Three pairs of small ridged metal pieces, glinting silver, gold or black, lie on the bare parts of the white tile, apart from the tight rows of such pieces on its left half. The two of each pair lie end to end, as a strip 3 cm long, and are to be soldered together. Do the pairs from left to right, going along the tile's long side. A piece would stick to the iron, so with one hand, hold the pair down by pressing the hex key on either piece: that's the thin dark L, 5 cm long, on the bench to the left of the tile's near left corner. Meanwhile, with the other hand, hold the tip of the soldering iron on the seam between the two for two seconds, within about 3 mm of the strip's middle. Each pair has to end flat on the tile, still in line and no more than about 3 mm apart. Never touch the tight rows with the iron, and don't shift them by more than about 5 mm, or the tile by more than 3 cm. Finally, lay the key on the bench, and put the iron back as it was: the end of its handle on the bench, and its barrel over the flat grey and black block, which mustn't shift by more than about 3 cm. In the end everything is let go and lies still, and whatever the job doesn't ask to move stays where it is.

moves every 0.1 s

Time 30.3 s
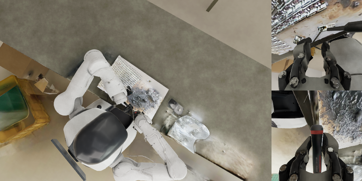C586 R504847230484598514575502566025e558760158 L465853259484598493540500408022e451727302

hold
hold
hold
hold
hold
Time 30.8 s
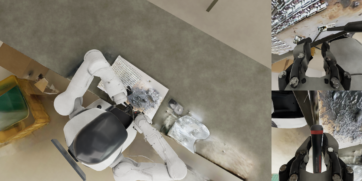C586 R504847230484598514575502566025e558760158 L465853259484598493540500408022e451727302

hold
hold
hold
hold
hold
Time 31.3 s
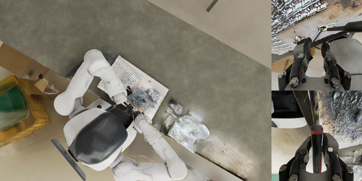C586 R504847230484598514575502566025e558760158 L465853259484598493540500408022e451727302

hold
hold
hold
R500498501
R499496502
R499493502 L500498500
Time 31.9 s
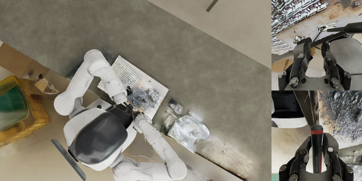C586 R504846230484598514575503566025e558760158 L465853260484598493540500408022e451726302

R500490502 L500497500
R501491502 L500495500
R501494502 L500493500
R506493504 L505492503
R511490507 L511491506
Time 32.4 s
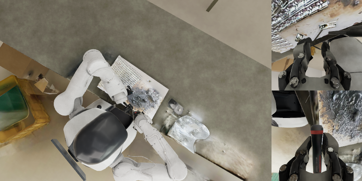C586 R504843230483598513574503567025e558759158 L465851261483598493540500408022e450725301

R523488514 L522488512
R531488517 L529485517
R526490514500502499490 L525488514
R526493515 L525492515
R529495517500502500490 L527493516
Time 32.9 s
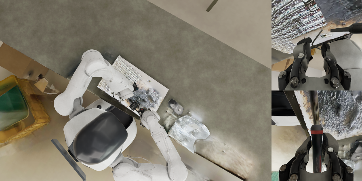C586 R517839236484598513575504567025e558756158 L476846267483598492540500408022e450721300

R530495518 L529494518
R529496518 L529496518
R531497519 L530498519
R532497518 L529500518
R531497518501502500490 L528500518e507511501
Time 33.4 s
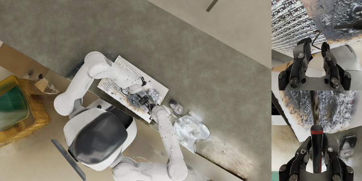C586 R532839244484598513575503566025e558756160 L490845277484598493540500408022e453723298

R532498519 L530500519e507512501
R530498519 L530500517
R530500518500502500490 L529501517
R531501519 L529502518
R527501517 L526502516
